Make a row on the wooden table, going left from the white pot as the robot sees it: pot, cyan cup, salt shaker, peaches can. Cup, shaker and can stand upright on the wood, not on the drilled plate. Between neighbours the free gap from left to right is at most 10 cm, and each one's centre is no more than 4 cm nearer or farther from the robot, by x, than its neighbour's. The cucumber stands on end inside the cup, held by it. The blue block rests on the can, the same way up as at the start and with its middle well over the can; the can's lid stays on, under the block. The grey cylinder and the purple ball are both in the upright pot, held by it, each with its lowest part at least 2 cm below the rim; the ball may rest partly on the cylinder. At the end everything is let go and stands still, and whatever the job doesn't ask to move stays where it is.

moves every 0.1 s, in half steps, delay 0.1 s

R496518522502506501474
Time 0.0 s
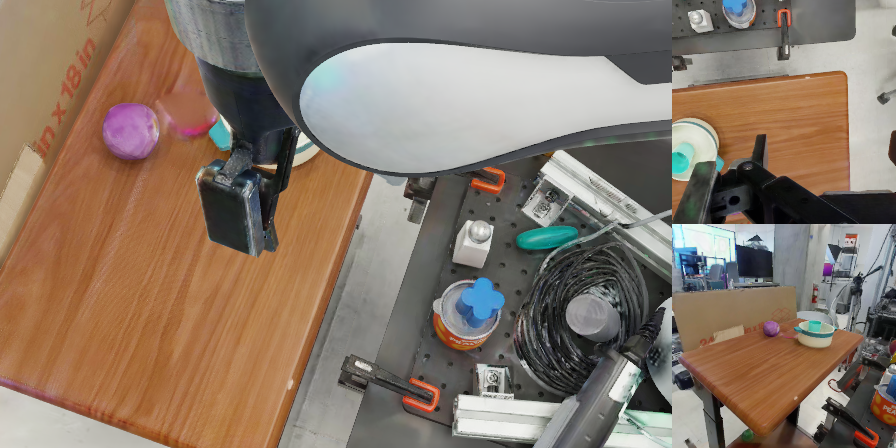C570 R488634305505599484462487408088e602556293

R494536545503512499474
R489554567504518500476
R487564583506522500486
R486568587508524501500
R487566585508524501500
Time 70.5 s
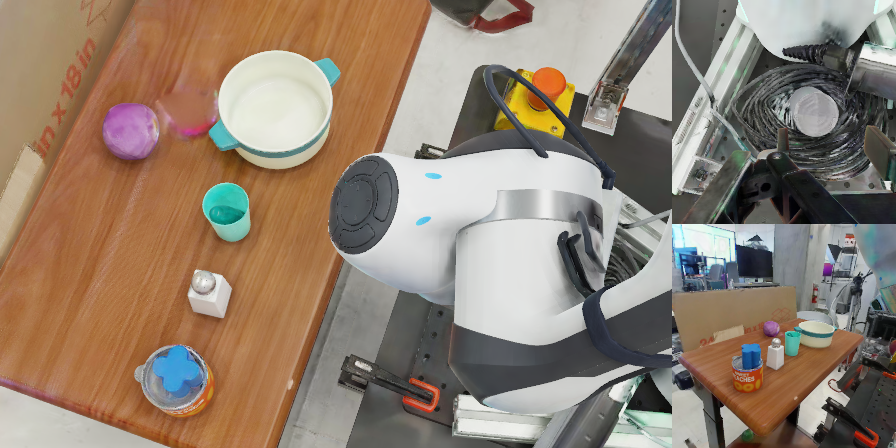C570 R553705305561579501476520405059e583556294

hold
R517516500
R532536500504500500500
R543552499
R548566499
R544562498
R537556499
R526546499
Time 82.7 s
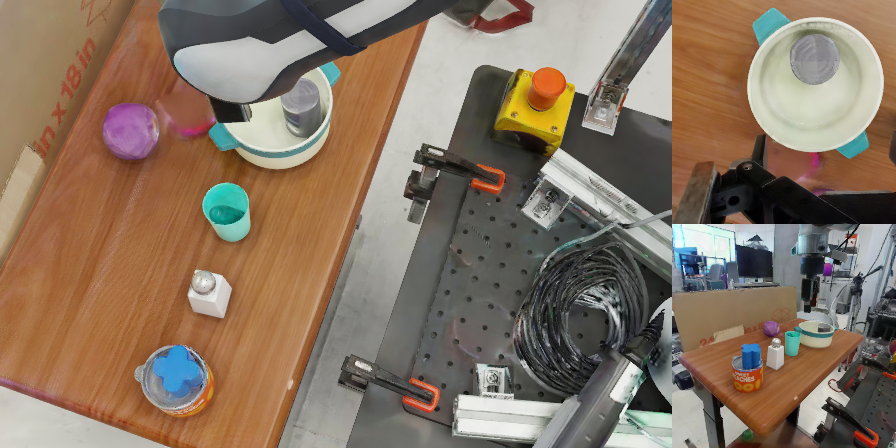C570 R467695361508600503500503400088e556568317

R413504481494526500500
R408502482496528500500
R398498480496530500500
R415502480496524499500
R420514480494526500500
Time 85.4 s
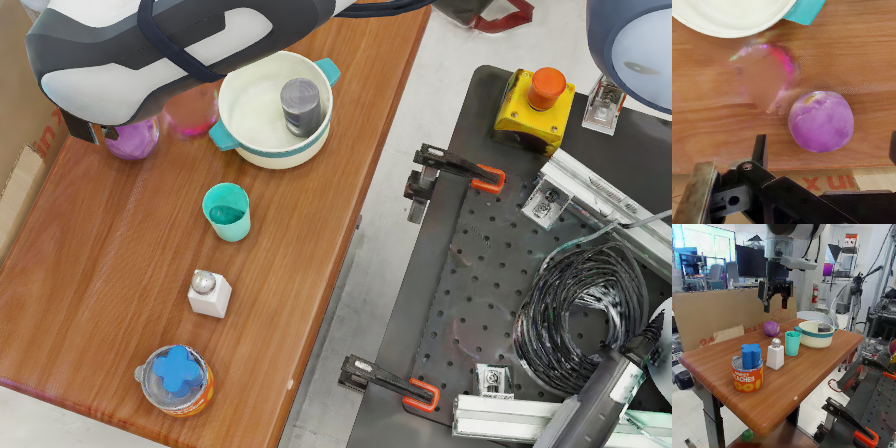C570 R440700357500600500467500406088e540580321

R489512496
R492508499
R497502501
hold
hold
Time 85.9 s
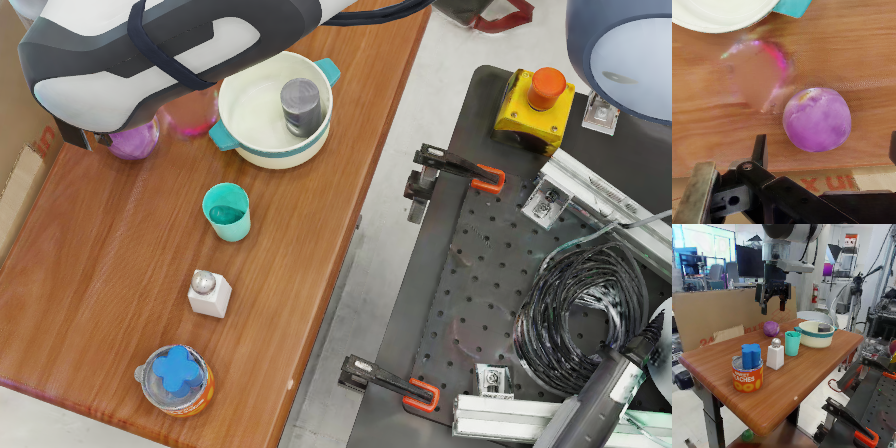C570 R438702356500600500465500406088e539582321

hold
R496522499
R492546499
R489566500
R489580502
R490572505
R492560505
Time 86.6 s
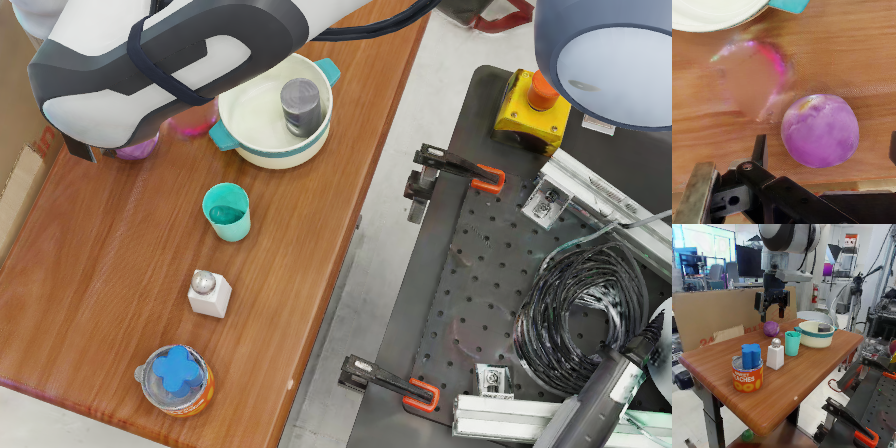C570 R438712356501600499465500406088e535586322

R492542503
R492528503
R495514502
R495506502
R497502503502500501460
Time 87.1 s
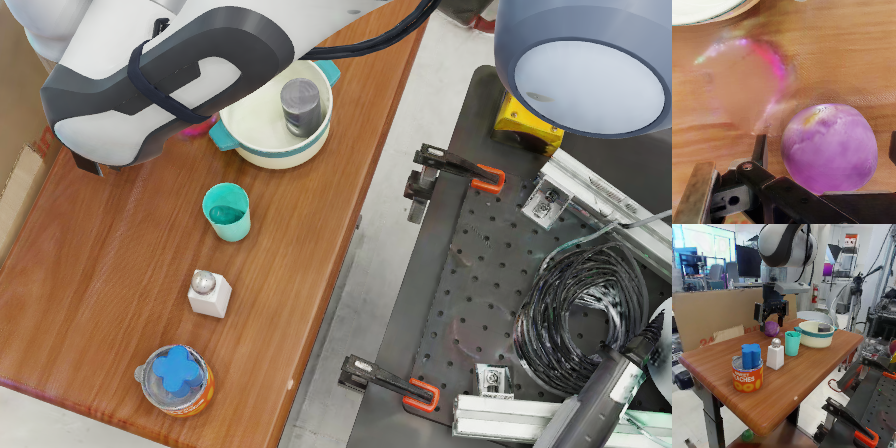C570 R437718356500600499465499406088e533590323

R497500501502500501460
R499502502502500501460
R499502502500500500460
R499502502500500500460
R501502503500500500460
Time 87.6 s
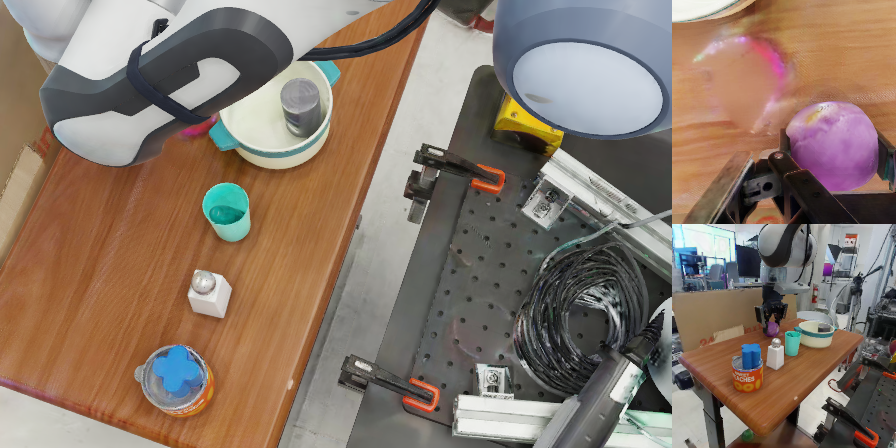C570 R437718356500600499465499406055e532590323

R502502501500500500460
R502502501500500500460
R502474501500500500460
R502446501
R506406500
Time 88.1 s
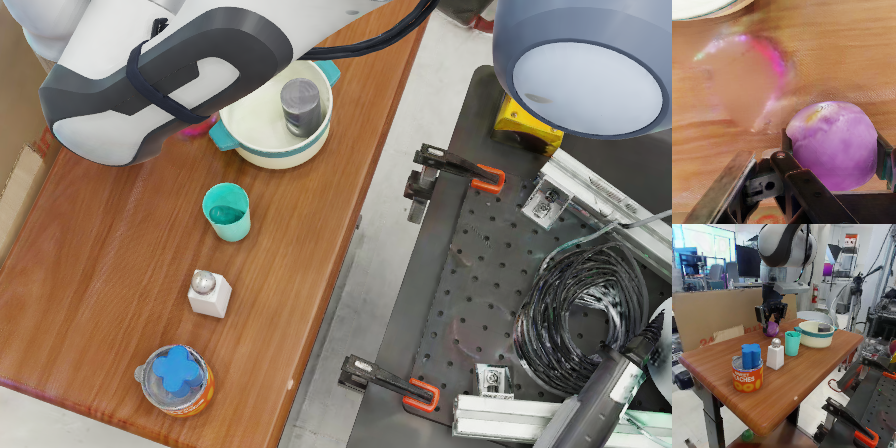C570 R436717357499600500465499406055e534589323

R518370498
R548374497500486496490
R577392500500474496490
R607432500498462495490
R630466503498456495490
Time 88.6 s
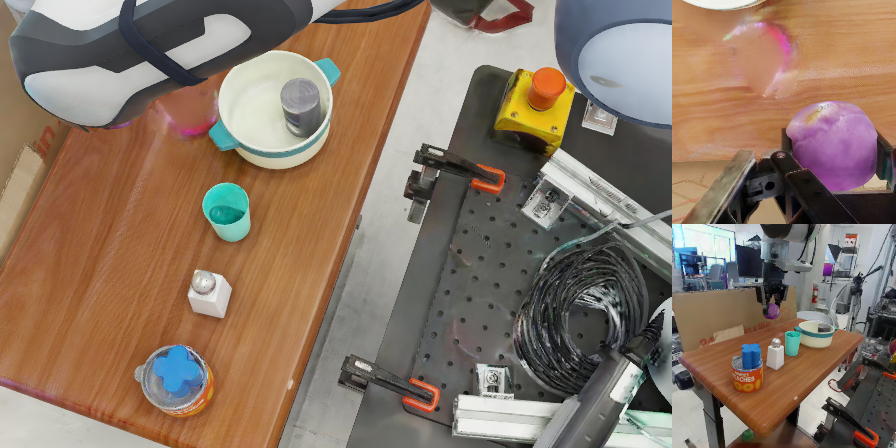C570 R437700358498600501470500405055e539582321

R618486498498460495490
R615492495497458497490
R608490492498458499490
R598488491499460502490
R591486492499464502490
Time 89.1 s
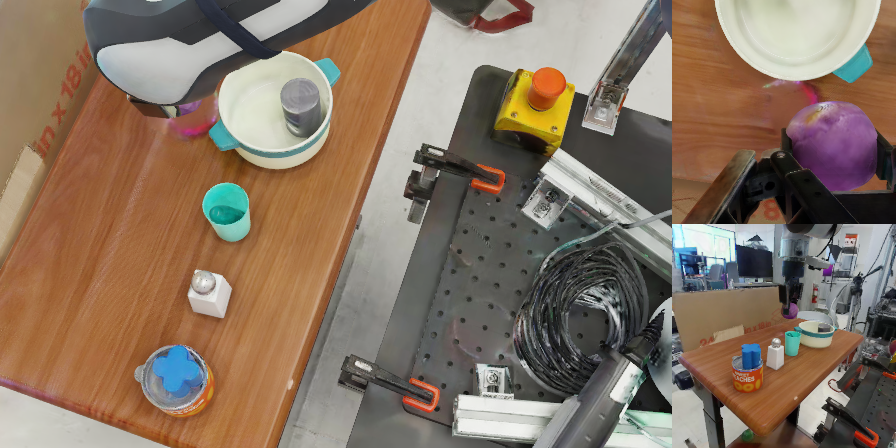C570 R454699361501600500491500400055e548574320

R583486491499468502490
R572486491499472502490
R559486491499476502490
R551486490499478502490
R542486491499480504490
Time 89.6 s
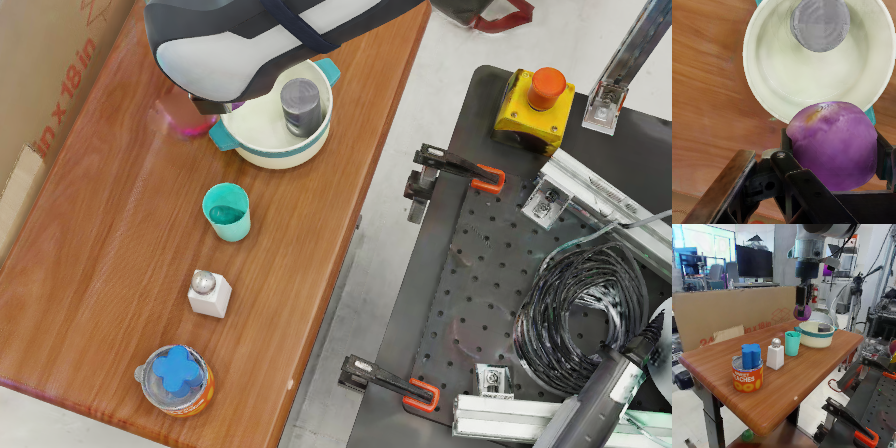C570 R465698362502600500507500400055e555569319

R540488492499482504490
R538488491499484504490
R538488491501484503490
R538488491501484503490
R531488491501486503490
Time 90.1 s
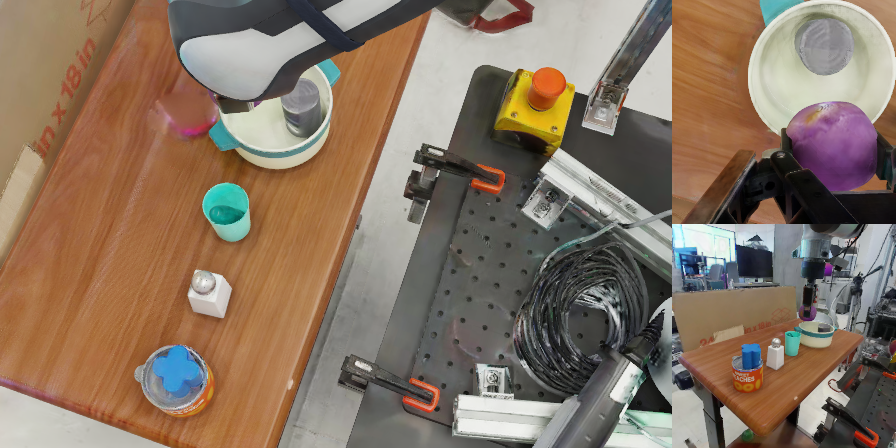C570 R469698362502600500512499401054e557567319

R527488491499488502490
R522488493499490502490
R518488492499492502490
R516490491499492502490
R516490491499492502490
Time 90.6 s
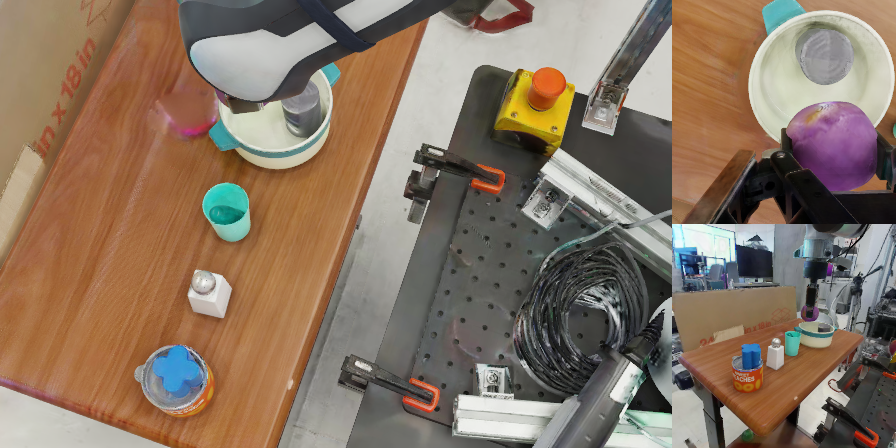C570 R471698362502600500515500401054e559567318

R516490491499492502490
R516490491499494502490
R516490491499494502490
R516488491499494502490
R516488491499494502490
R516488491499494502490
R516488491499494502490
R516490491499494502490
R516490493501494503490
R510492495
R508494497
R505498498
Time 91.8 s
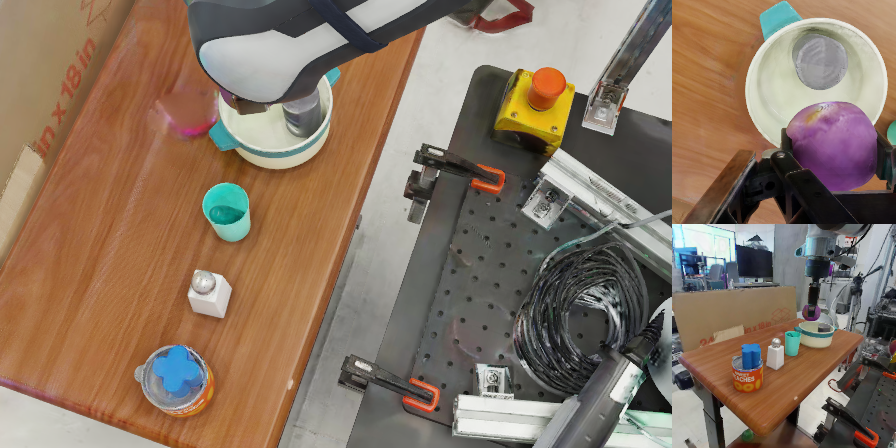C570 R472697361501600500516500401054e560566318

R503498499
hold
hold
hold
hold
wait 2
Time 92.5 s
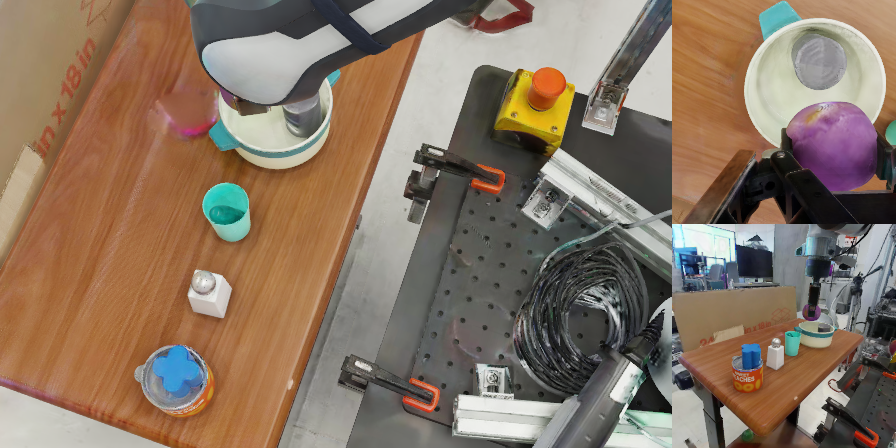C570 R472697361501600500517500402054e561565317

hold
hold
hold
R499508504500508500490
R497516507500518500490
R496534509500520500490
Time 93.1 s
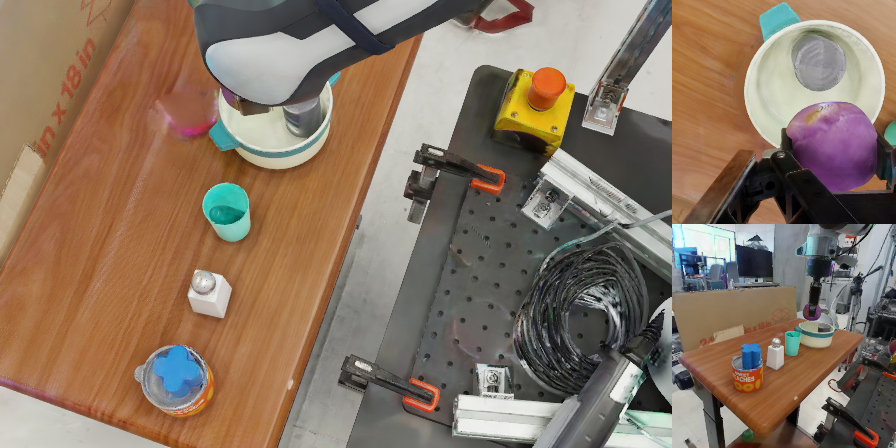C570 R473697361500600500517500401054e561566318

R494552510500522500490
R493568508498516499490
R493572508499512497490
R493568508499510497490
R490552509501508498490
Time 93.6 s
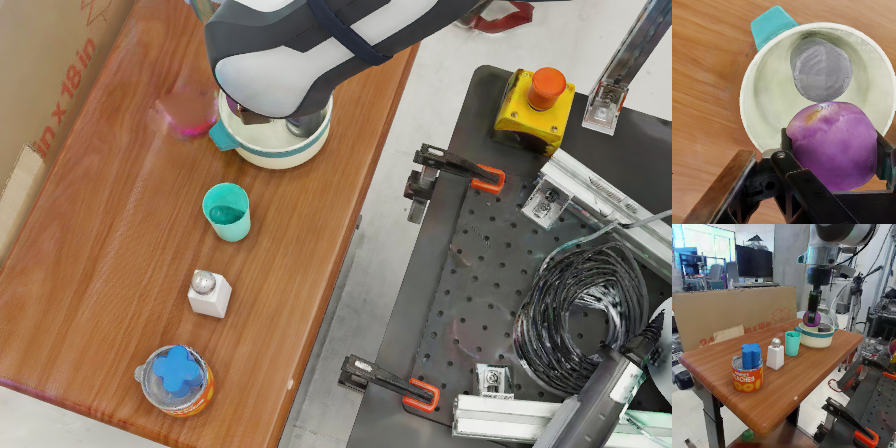C570 R473704361500600499511499401054e558567319

R490544509501508498490
R490536509501506498490
R492534510501506498490
R492534510503506497490
R492530510503506497490
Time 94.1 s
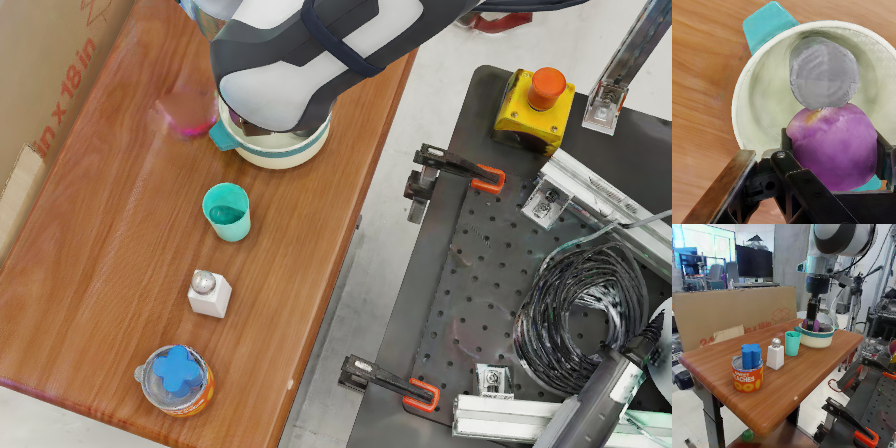C570 R473710361499600499510499401054e555570322

R492532510503506497490
R492532510503506497490
R492532510503506497490
R492528510503506497490
R492522510503504497490
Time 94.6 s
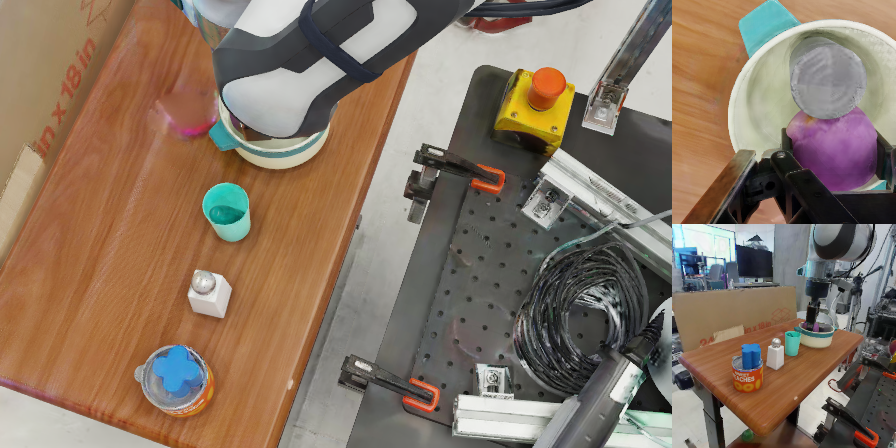C570 R473712361499600499509499400054e554571323

R492518510503504497490
R492516510503504497490
R492514510503504497490
R492514510503504497490
R492514510
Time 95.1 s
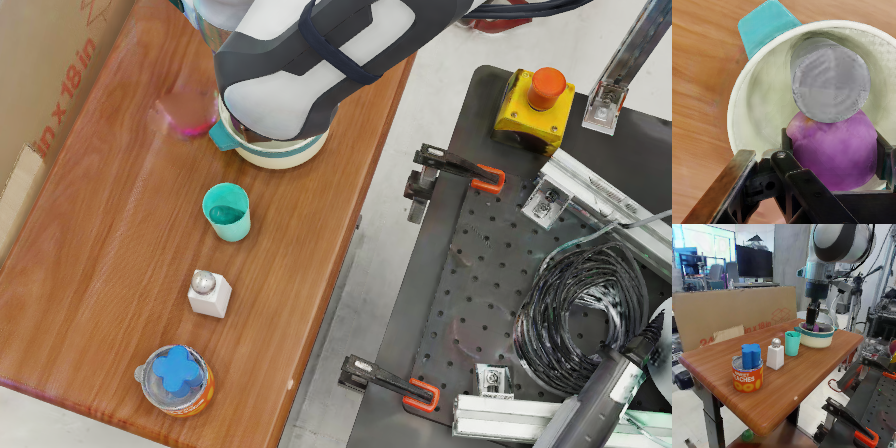C570 R473713361499600499509499400054e554571323

R490512509
R491510507
R491510507
R491510507
R491510507
R491510507
R491510507
R493508506
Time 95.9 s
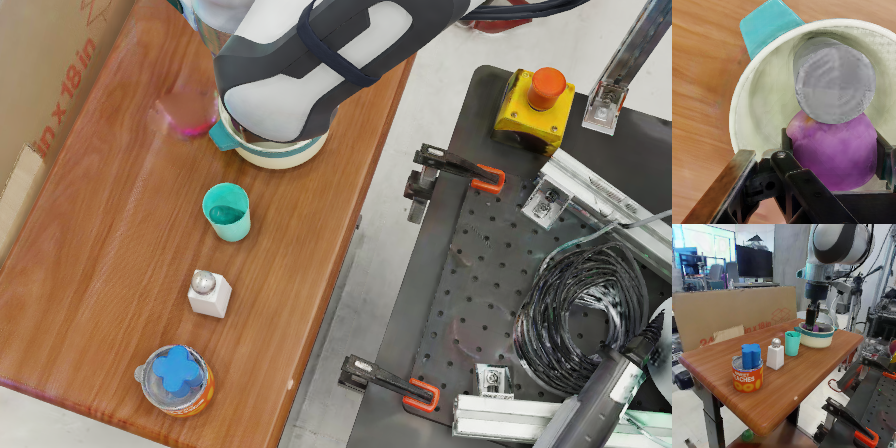C570 R472714362500600500508500400054e553572323

R497504503
hold
hold
hold
hold
R500498500501500498516
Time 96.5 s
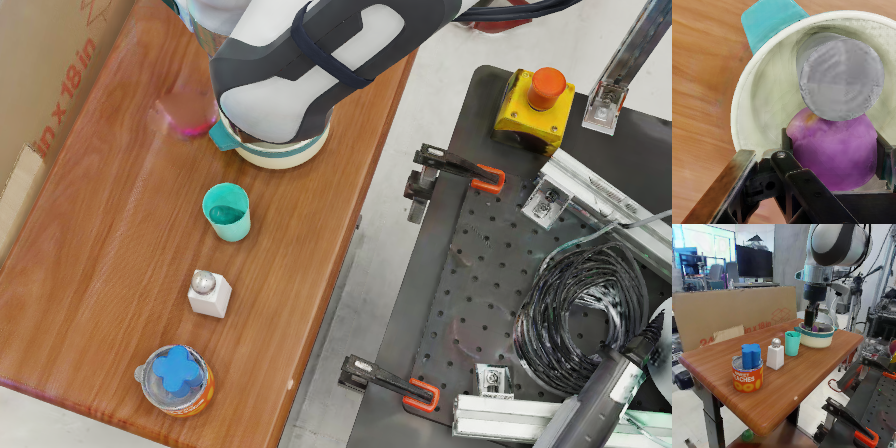C570 R472715362500600500508500400054e552572324

R500498500501500498516
R500498500498500499516
R503498499498500499509
R506472496
R512444492
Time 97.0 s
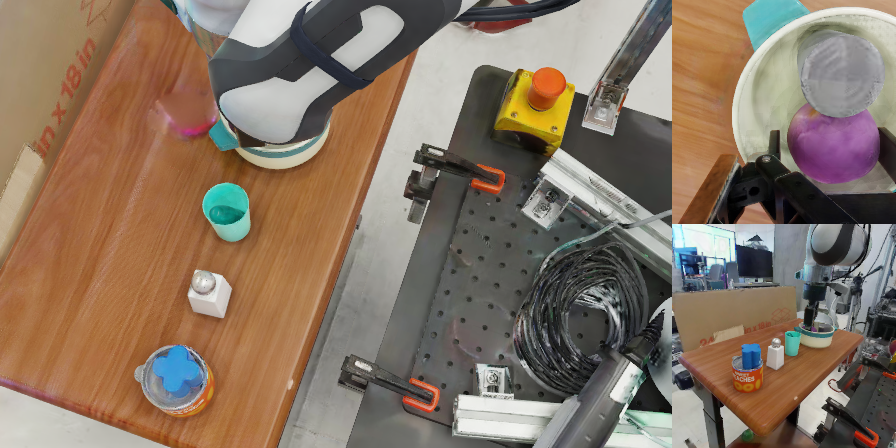C570 R471715363500600501508501400069e553572323

R512404490
R516366487
R517346485
R518342481
R517364479
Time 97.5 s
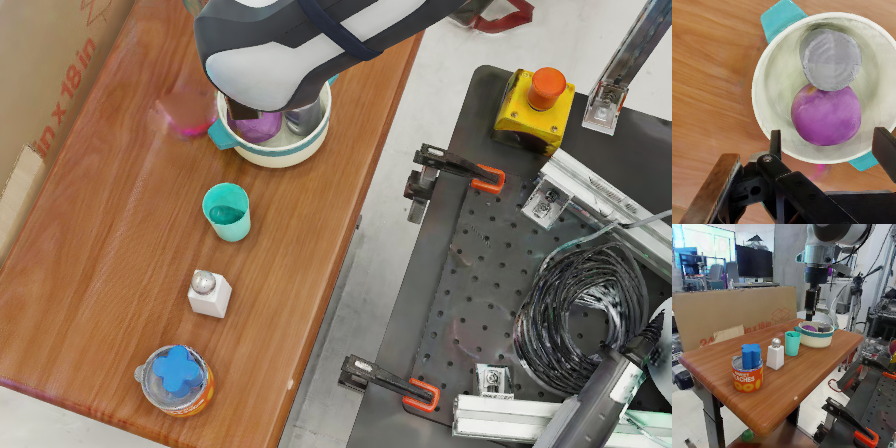C570 R471696364500600502507502400069e559566318

R518390477494498498500
R517434479493498497500
R515466478492498499500
R512488479492498499500
R510496480492496499500
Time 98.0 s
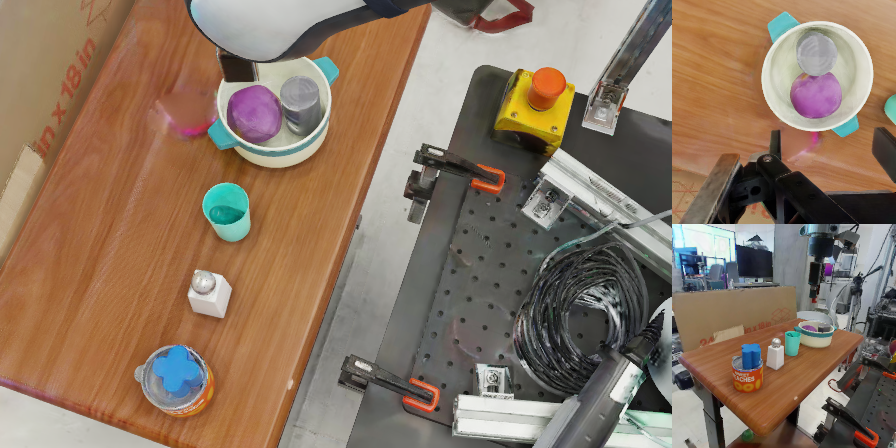C570 R472682364500600503506503400069e567562313

R512498481492496499500
R512498481492496499500
R512498481493496497500
R512498481493496497500
R512498481492496499500
R509496482494496500500
R509496482494496500500
R509496482494496500500
R509496482494496500500
R509496482494496500500
R510496485494496500500
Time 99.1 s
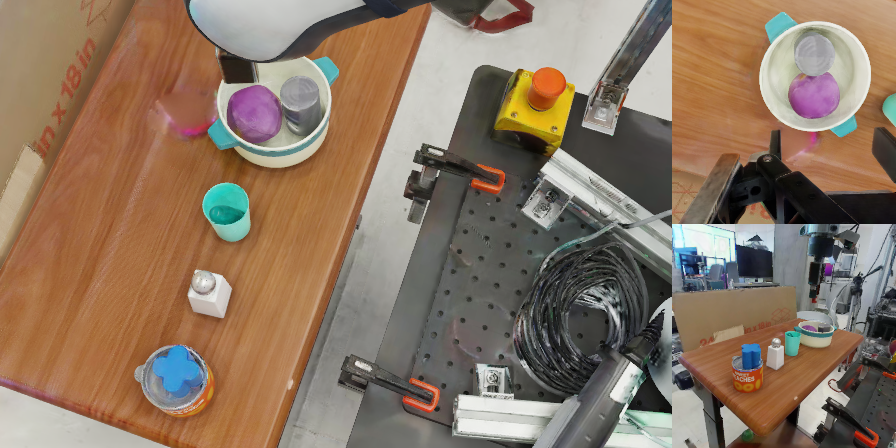C570 R472683363500600502506502400069e567562313

R511496489496496499500
R510496495
R510496497
R510496497
R509496499
R509496499
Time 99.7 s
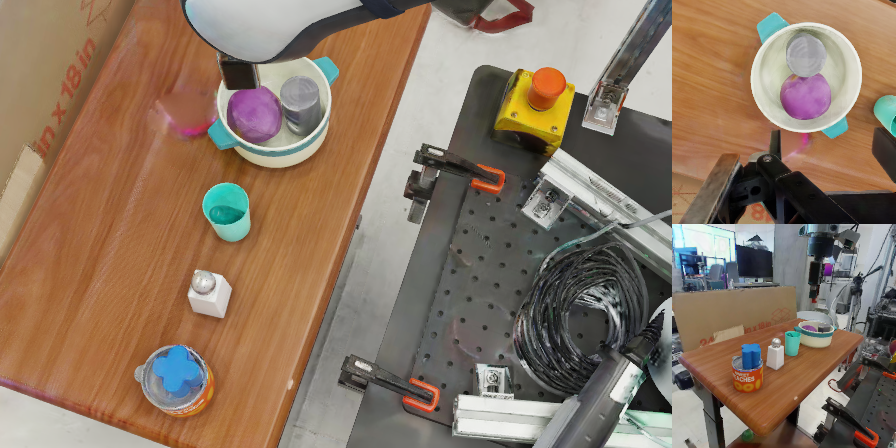C570 R472683361500600500507500400069e567562313

R507496498
R507496498
R507496498
R506496500
R504498500
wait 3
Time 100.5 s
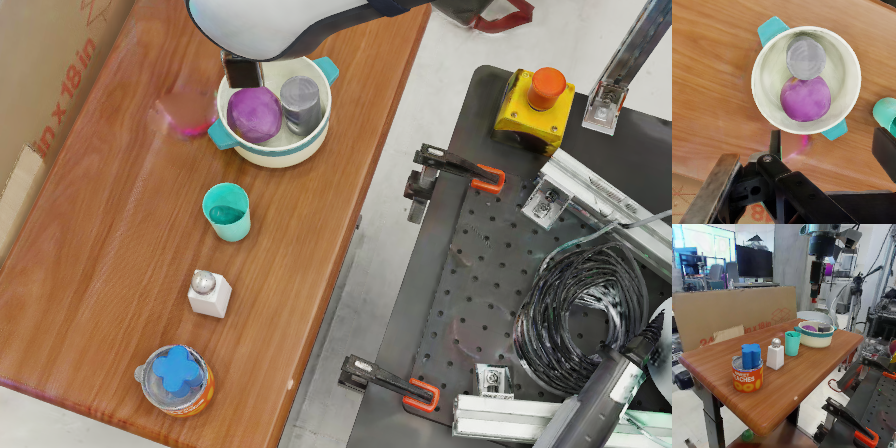C570 R473682361501600500508500400069e567562313

hold
hold
hold
hold
hold
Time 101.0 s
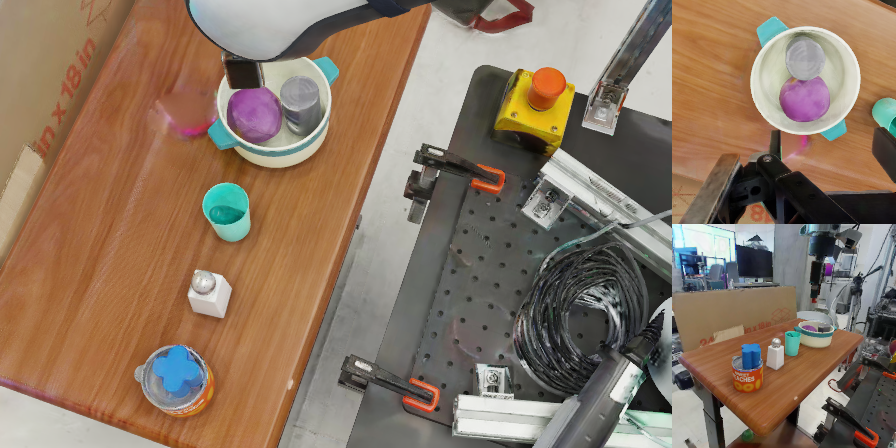C570 R473682361501600500508500400069e567562313

hold
hold
hold
hold
hold
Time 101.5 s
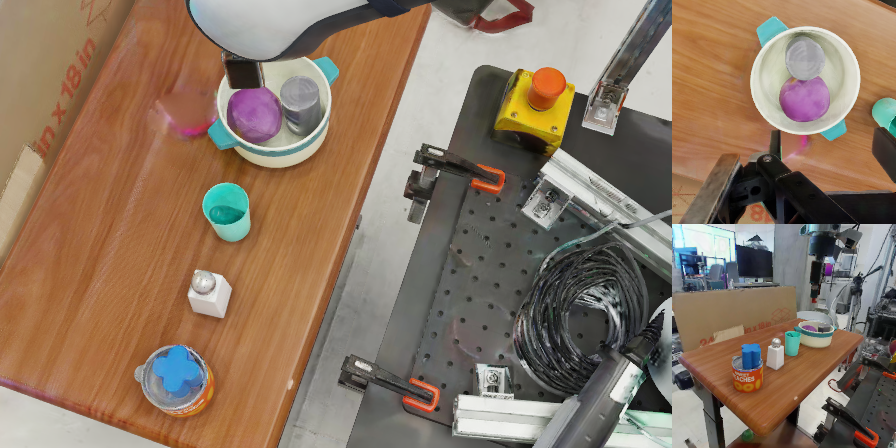C570 R473682361501600500508500400069e567562313

done
